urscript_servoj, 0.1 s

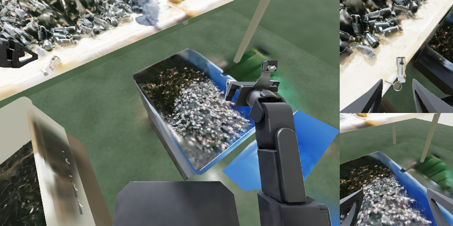R joints 2 5 -1 -112 -6 -1 43, 557 -220 -7, 93 3 -38, 2 -100 -3, 99. L joints 17 -57 -3 91 61 -13 -60, 592 449 80, 69 -18 -71, -26 -96 -1, 45. Torso joints 140. Base. Camera 220 24 381, 50 0 -87, 0 -100 -1
servoj([0.0269, 0.0836, -0.0103, -1.9563, -0.1118, -0.0158, 0.7433]) # right
rq_move(2) # right
servoj([0.3017, -0.9988, -0.0589, 1.5799, 1.0619, -0.2192, -1.0445]) # left
rq_move(141) # left
set_torso([0.140])
set_base([0.000, 0.000, 0.0000])

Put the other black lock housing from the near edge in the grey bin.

rq_move(0) # right
servoj([0.3017, -0.9955, -0.0614, 1.5799, 1.0619, -0.2192, -1.0445]) # left
rq_move(138) # left
set_base([0.000, 0.000, 0.0002])
